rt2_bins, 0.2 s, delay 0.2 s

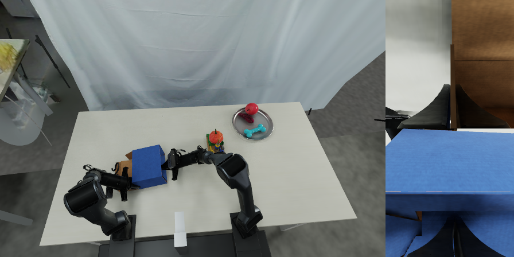R 265 107 80, -4 86 -51, 100 5 0, 0. L 179 231 52, 5 -64 -77, 99 13 -4, 3. Camera -149 -11 1054, 56 -4 -83, -3 -100 3

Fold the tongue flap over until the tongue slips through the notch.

0 128 128 128 128 128 128 255 127 127 128 128 129 130 255
